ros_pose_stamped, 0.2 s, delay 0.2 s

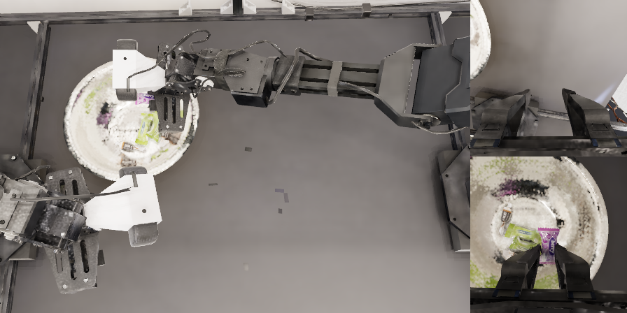R 192 167 85, 18 58 -79, 97 1 23, 17. L -78 218 186, 1 1 -100, -97 -22 -2, 43. Camera -167 4 787, 33 1 -95, -2 -100 -2
right_pose: {position: {x: 0.1922, y: 0.1667, z: 0.0850}, orientation: {x: -0.642, y: -0.696, z: -0.291, w: 0.137}}
right_gripper: {position: 0.0167}
left_pose: {position: {x: -0.0775, y: 0.2182, z: 0.1861}, orientation: {x: -0.782, y: 0.623, z: -0.001, w: 0.010}}
left_gripper: {position: 0.0434}

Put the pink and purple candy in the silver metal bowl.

right_pose: {position: {x: 0.1978, y: 0.1985, z: 0.0556}, orientation: {x: -0.624, y: -0.708, z: -0.301, w: 0.135}}
right_gripper: {position: 0.0117}
left_gripper: {position: 0.0438}
